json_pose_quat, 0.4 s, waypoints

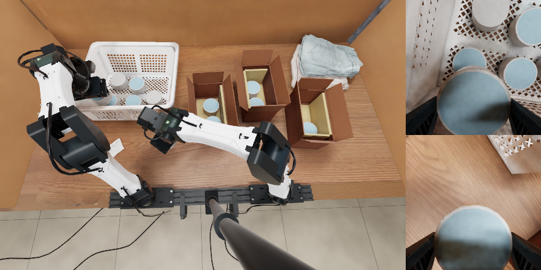R 212 166 108, 21 26 -94, 80 -60 1, 72. L 384 431 150, 28 1 -96, 11 -99 2, 72. Camera -27 33 790, 34 -1 -94, -3 -100 0
{"right": {"position": [0.212, 0.166, 0.108], "rotation": [0.068, -0.881, -0.442, -0.152], "gripper": 0.072}, "left": {"position": [0.384, 0.431, 0.150], "rotation": [0.000, 0.989, 0.054, 0.140], "gripper": 0.072}}

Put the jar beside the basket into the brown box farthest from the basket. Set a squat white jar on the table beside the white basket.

{"right": {"position": [0.222, 0.159, 0.223], "rotation": [0.095, -0.884, -0.417, -0.191], "gripper": 0.031}, "left": {"position": [0.393, 0.401, 0.250], "rotation": [-0.013, 0.982, 0.036, 0.184], "gripper": 0.031}}
